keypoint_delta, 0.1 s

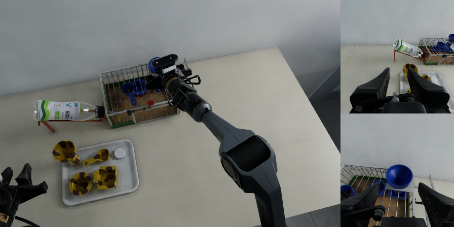R -28 701 545, -31 51 80, 93 -1 37, 84. L -380 603 159, -19 46 87, 98 2 20, 40. Camera 864, 0 88 47, 100 0 0

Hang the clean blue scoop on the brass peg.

R472485469513512498494511489 L500500500504500501496500499
